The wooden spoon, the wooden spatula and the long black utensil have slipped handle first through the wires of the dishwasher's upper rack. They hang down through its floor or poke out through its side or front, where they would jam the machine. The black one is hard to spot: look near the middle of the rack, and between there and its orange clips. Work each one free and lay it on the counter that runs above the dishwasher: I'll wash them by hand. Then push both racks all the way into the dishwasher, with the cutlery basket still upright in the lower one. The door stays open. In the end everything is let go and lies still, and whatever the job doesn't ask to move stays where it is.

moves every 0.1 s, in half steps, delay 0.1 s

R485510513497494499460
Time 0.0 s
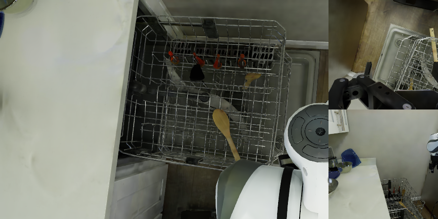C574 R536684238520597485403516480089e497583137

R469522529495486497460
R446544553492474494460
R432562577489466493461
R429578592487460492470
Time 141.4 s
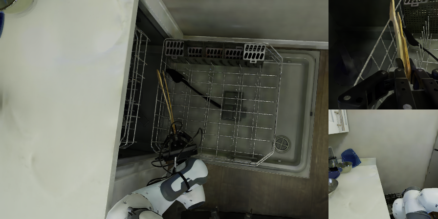C574 R422832264465544583593527525011e432689182

R504502507
R504500505
R506498504
R506498504
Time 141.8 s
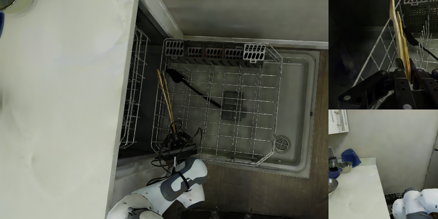C574 R421833264465544583593527525011e432690182

R506496504
R506496504
R506496504
R505496503
R505498503
R504498501
R503498501
Re515488527
Re531482551
Re549474573
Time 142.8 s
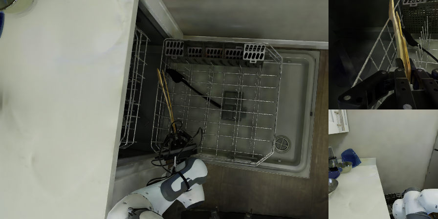C574 R422833265466544583593527524011e432690182

R501496502
R501492502
R498490501
R496492495
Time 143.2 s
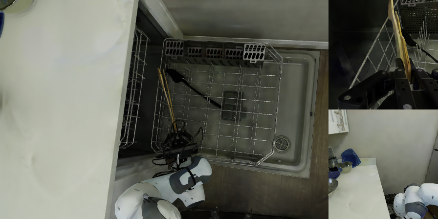C574 R422833266466544584593527524011e438688190

R498498488
R502500487
R503502491
R501500496
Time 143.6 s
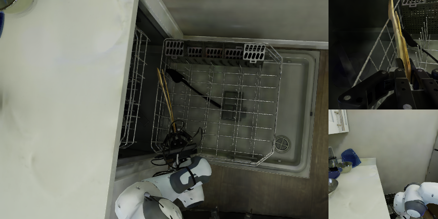C574 R422833265466544583593527524011e439687191

hold
hold
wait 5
R504482507501500496490
R511466509502504493490
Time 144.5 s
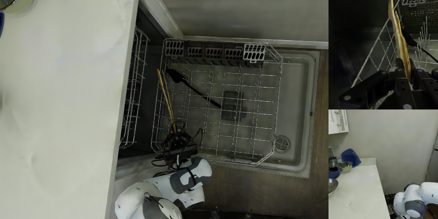C574 R422833265466544583593526524011e438686191

R518452511503506491490e469456483
R525442511503510489490e465446478
R542430512499514485490
R555422514496518482490
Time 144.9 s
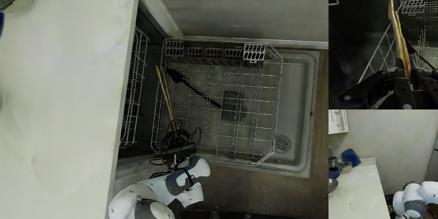C574 R423826267468542585594522525011e435681189

R576412522494522481490
R593406527493526479490e487400498
R603402527493528479490e493398498
R603400526493526479490
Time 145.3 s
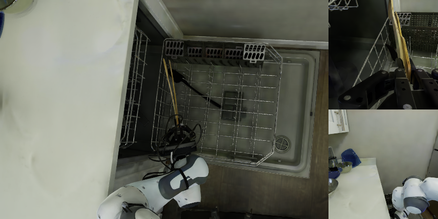C574 R431814271478545586597514517011e432670188

R600400522491526480490
R600400522492528482490
R601396526491530486490
R601394526492532488490
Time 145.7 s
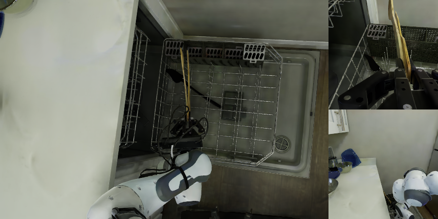C574 R445800277492549587600505507011e433657188

R599392527491532490490
R600390529491534492490
R598390529492534494490
R598390531492536494490
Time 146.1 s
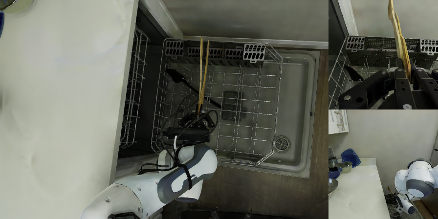C574 R459784282506552585600500493011e436643188

R596398532494540500490
R595406532495546504490
R587426529497550509490
R578444527500552513490
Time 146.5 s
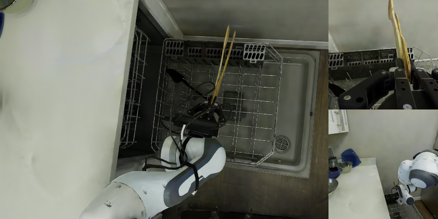C574 R473769287523553582597499474011e441633188

R569458524501552516490
R564466523502552518490
R558468523502552520490
R555468526503550522490
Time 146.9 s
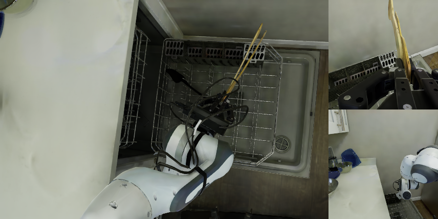C574 R485762288540554574586506449011e445628189

R551468528501550523490
R550468526502550525490
R546466525502548527490
R543466524502548527490
